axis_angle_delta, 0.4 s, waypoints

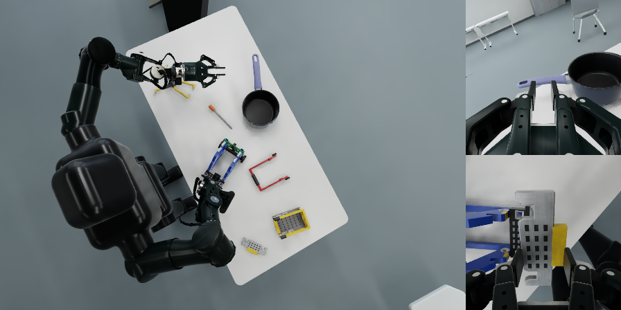R 265 -118 145, -2 6 -100, -84 -54 -2, 47. L 536 291 218, 90 -32 -28, -40 -87 -30, 24. Camera 320 -207 1512, 7 13 -99, 88 -47 0

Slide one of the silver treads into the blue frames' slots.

right position: 1.0 4.0 -3.9; rotation: 0.47 0.65 -0.60 8.3; gripper: 0.2
left position: 0.0 0.0 0.0; rotation: 0.27 0.39 -0.88 0.1
